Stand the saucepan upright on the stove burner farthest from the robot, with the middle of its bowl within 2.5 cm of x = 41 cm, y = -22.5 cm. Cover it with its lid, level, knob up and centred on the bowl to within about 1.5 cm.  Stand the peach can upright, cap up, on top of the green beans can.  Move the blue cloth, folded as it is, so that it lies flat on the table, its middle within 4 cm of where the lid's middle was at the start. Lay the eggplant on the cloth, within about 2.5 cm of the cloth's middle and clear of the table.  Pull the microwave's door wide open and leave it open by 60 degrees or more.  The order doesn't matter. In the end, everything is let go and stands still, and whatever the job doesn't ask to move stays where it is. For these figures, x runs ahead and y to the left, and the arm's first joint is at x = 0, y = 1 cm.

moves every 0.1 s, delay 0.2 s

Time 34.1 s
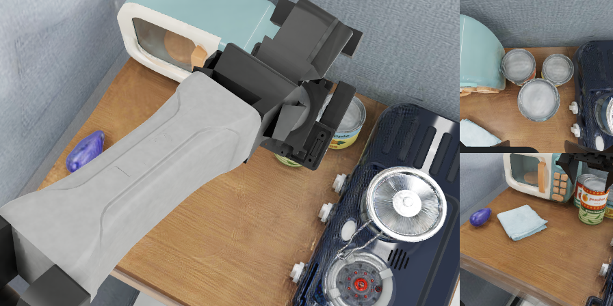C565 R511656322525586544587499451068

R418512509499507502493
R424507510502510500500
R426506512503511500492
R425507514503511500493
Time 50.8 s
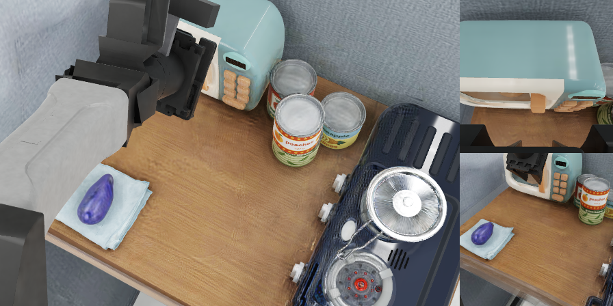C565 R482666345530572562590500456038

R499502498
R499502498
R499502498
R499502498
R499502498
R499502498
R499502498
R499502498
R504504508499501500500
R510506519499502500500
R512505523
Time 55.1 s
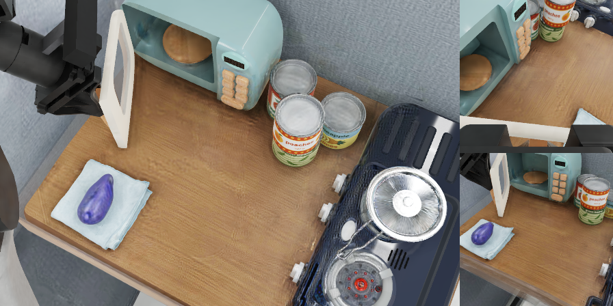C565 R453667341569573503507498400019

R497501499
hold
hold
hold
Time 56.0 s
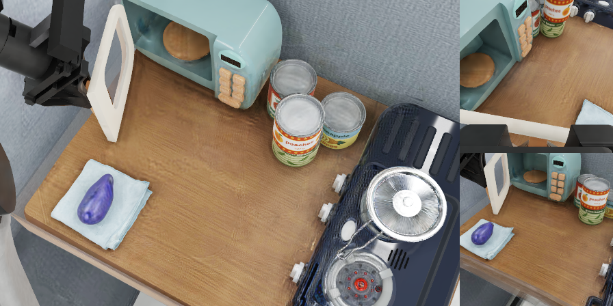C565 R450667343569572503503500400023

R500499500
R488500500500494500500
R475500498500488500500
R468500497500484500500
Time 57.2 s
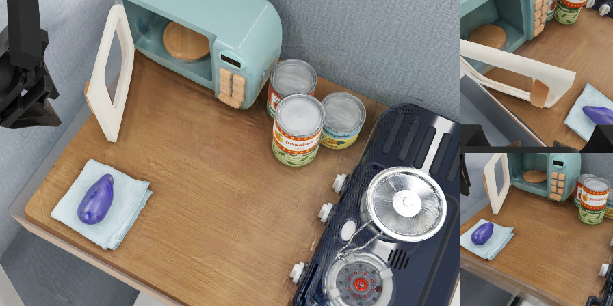C565 R438670341568572512520497402042

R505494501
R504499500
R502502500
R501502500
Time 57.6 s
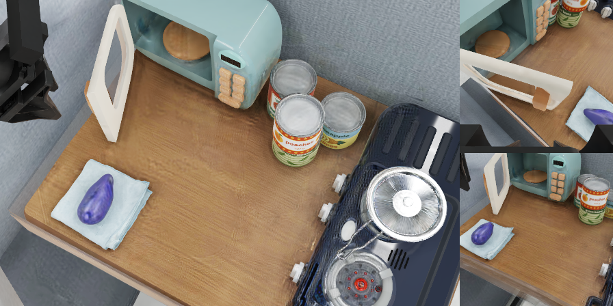C565 R439667341567573514521500402042

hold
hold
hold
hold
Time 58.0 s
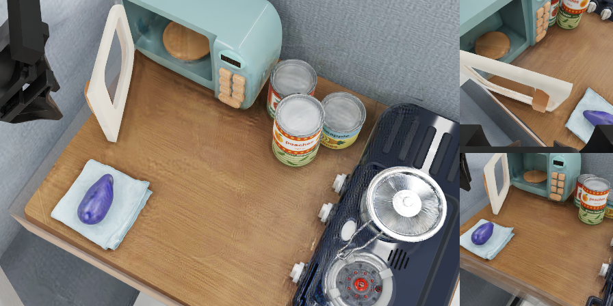C565 R439667341568572514521500402042

hold
hold
hold
hold
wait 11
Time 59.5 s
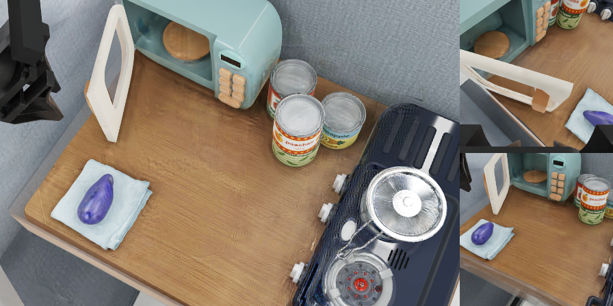C565 R439667341568572514521499402042

done
